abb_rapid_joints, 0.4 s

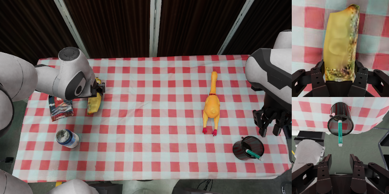R joints 21 -8 -37 -136 -19 91 -61, 283 -406 236, -64 -10 -76, 15 -99 0, 38. L joints 36 23 -28 -139 27 156 112, 481 281 29, -1 -1 -100, -13 99 0, 54. Camera 108 -2 899, 39 3 -92, 5 -100 -1
T_ROB_R: MoveAbsJ [20.8,-7.7,-36.7,-135.9,-19.0,91.1,-60.6], vmax, fine, tool0;
T_ROB_R: g_MoveTo 38.1;
T_ROB_L: MoveAbsJ [36.3,23.2,-28.4,-138.5,27.2,156.0,111.8], vmax, fine, tool0;
T_ROB_L: g_MoveTo 54.3;

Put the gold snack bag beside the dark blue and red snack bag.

T_ROB_R: g_MoveTo 38.2;
T_ROB_L: MoveAbsJ [34.7,24.4,-26.4,-139.0,29.3,158.1,110.3], vmax, fine, tool0;
T_ROB_L: g_MoveTo 14.6;
